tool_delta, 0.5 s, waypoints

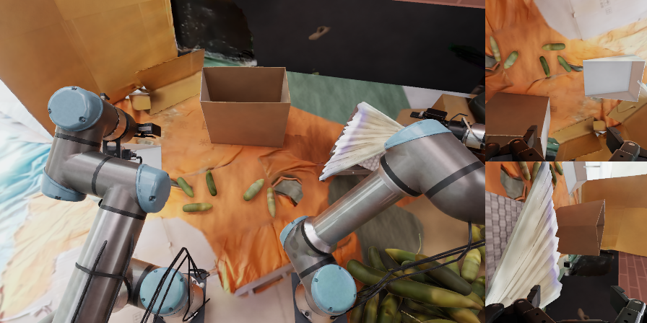R 586 846 656, -73 39 57, -33 -92 20, 88. L -297 641 470, -3 88 47, -100 -2 -2, 88. Camera 1239, -2 86 51, 100 2 0

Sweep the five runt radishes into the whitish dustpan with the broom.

R446350475472482529500
